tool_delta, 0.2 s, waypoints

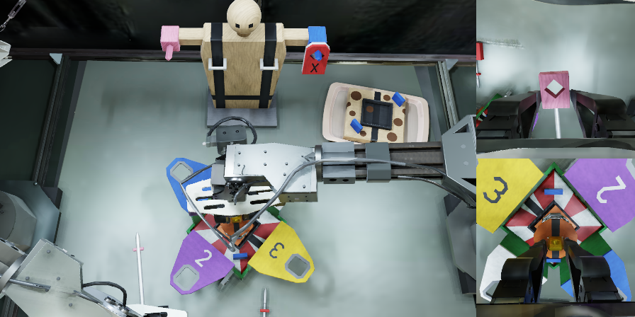R -1 708 196, -1 100 0, -99 -1 -10, 19. L -136 667 17, -2 100 1, -100 -2 -8, 37. Camera 808, 0 92 40, 100 0 0

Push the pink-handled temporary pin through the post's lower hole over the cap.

R500498508501500500481 L500500500500500500463
